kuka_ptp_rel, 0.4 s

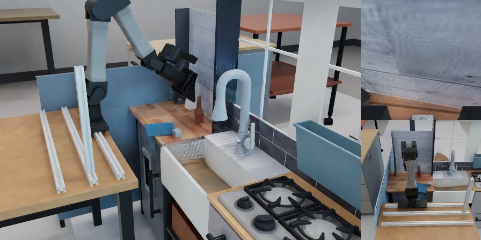R joints 5 98 36 26 -2 -1, 397 37 63, 81 10 -57, 12 -99 0, 26. Camera -195 -1178 534, 38 84 -38, 91 -41 0

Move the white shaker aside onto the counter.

PTP_REL {A1 -6.23, A2 -8.47, A3 -8.45, A4 -0.06, A5 -5.42, A6 -3.61}
GRIP(0.0)
